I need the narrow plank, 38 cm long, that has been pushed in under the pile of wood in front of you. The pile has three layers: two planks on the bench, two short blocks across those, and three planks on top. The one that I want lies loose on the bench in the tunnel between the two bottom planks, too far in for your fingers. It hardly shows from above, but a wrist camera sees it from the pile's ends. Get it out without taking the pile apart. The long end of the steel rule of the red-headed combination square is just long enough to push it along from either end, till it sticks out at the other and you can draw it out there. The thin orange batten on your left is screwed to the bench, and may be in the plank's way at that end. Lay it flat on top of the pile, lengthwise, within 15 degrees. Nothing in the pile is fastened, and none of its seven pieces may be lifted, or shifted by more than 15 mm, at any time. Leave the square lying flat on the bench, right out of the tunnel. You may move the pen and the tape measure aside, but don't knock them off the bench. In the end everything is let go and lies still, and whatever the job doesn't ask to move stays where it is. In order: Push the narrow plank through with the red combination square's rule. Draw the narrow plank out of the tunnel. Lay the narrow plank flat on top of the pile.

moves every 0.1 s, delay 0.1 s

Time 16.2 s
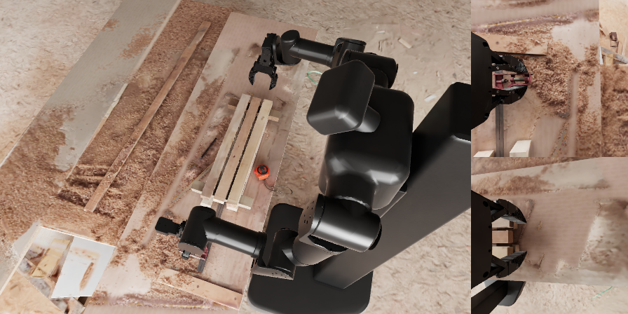C560 R526807526494600502595506469076e595718476 L451824339478597503527503596034e531743316

L511503527
L512502529501501499490
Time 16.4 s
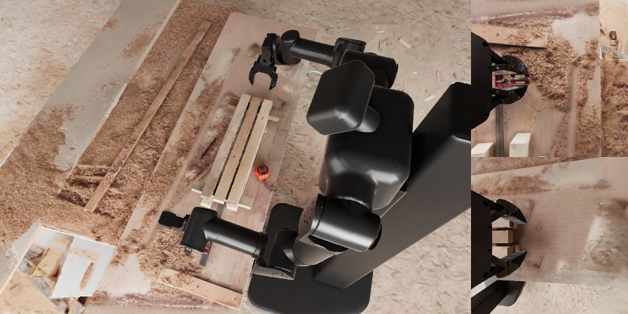C560 R526807526494600502595506469076e595718476 L452825345477597504527503596034e531743316

L512502532
L512501535
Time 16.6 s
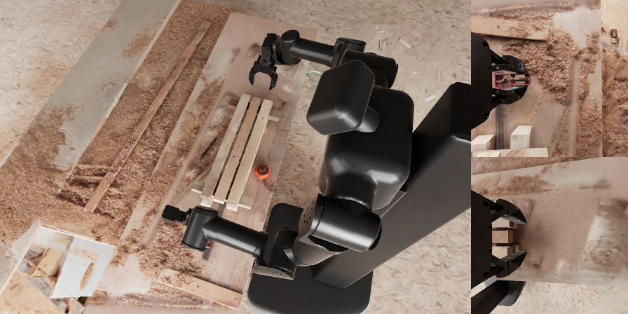C560 R526807526494600502595506469076e595718476 L455825350478597504527502596034e531743316

L510500532
L508500523
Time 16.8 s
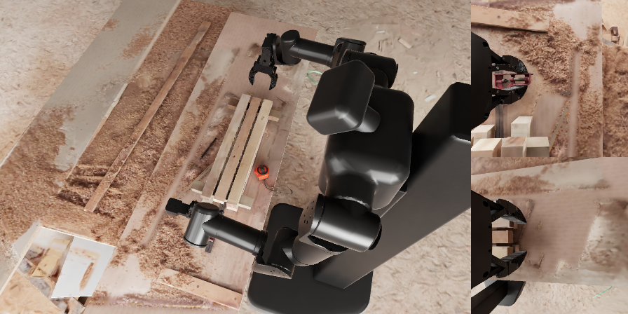C560 R526807526494600502595506469076e595718476 L457825357478597504527502596034e531743317

L506500519
L505500518
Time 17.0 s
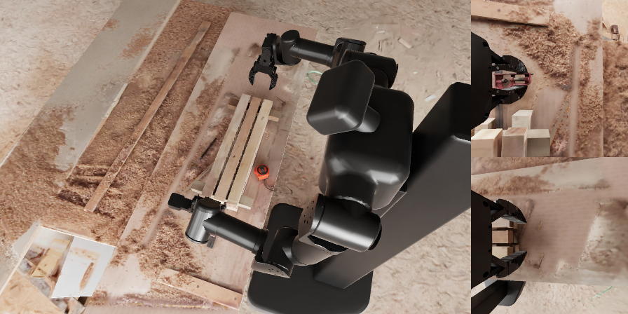C560 R526807526494600502595506469076e595718476 L458825361478598504527502596034e531743318

L505499517
L504499514
